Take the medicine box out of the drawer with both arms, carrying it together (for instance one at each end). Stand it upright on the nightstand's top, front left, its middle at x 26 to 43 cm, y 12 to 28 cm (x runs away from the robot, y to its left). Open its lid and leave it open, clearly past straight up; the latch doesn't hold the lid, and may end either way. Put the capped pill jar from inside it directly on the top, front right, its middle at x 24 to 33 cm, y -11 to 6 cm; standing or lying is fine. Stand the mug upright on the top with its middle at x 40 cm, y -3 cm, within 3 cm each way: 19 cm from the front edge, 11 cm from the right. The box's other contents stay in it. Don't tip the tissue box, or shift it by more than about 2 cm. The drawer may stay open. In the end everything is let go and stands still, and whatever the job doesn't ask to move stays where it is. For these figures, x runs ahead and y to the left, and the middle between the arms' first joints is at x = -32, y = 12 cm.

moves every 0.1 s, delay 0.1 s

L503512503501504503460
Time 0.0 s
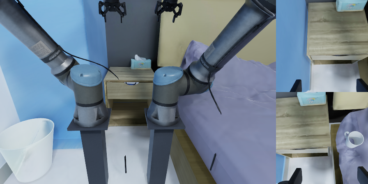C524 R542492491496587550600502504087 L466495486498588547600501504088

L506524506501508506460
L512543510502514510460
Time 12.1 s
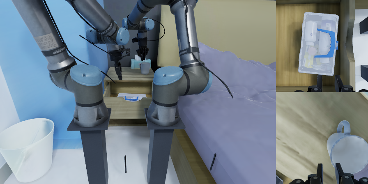C524 R515562562506600506570491571023 L475577472517599504505503400024

R507518437499487503500 L471553522510505506500
R507518438499487503500 L477557516510505505500
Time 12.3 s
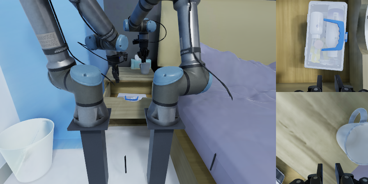C524 R516566552504600507564492576023 L469585477514599509502509400024

R507519438499487503500 L487551508508504504500
R506519438500487503500 L494541503506503503500
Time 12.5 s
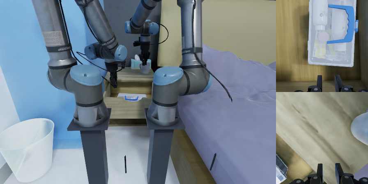C524 R518570538501600506556495582023 L465598480511598517498517401024

R506519437499487503500 L499521500503502502500
R507519437499487503500 L500509499
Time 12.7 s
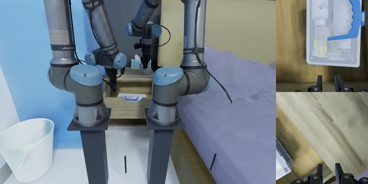C524 R519572529499600506551495586023 L465602480510598519497519402024

R507519437499487503500
R507519437500487503500
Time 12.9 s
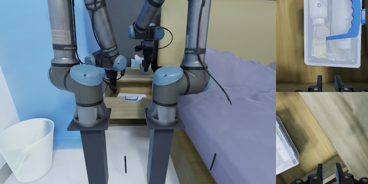C524 R520576518497600505544497590023 L465603480509598519496519402024

R507519437499487503500
R507519437499487503500
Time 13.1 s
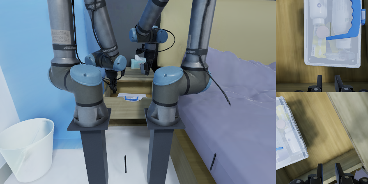C524 R521579506494600505537498593023 L465603480509598519496519402024

R507521438499487503500
R507523439500486503500
